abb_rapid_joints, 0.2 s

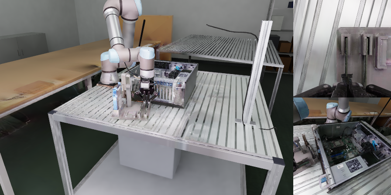R joints 38 -67 105 -128 -90 205, 459 -368 51, -1 0 -100, -97 -24 1, 2. Camera 851 -1372 570, -33 85 -40, 93 37 0
MoveAbsJ [38.1,-67.0,105.3,-128.4,-89.8,204.5], vmax, fine, tool0;
g_MoveTo 2.0;

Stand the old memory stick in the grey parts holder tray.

MoveAbsJ [38.1,-66.6,105.6,-129.1,-89.8,204.5], vmax, fine, tool0;
g_MoveTo 0.0;
